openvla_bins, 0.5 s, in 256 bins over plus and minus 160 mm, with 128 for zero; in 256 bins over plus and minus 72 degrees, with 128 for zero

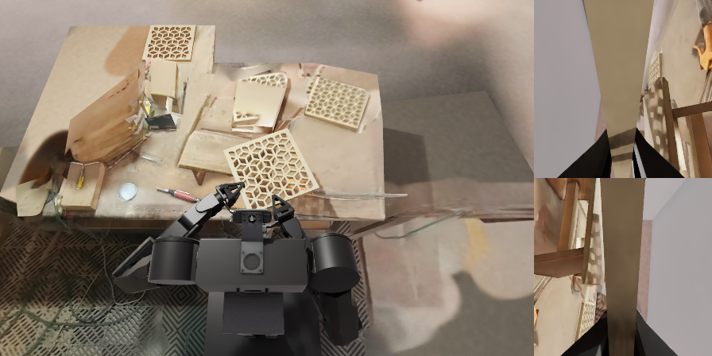R 28 75 1199, -44 -79 42, -2 -46 -89, 16. L -96 29 1226, 80 -53 26, 2 46 89, 16. Camera 1359, -1 -46 -89

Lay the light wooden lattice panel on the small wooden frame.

53 82 159 128 120 112 0 47 97 151 128 120 112 0
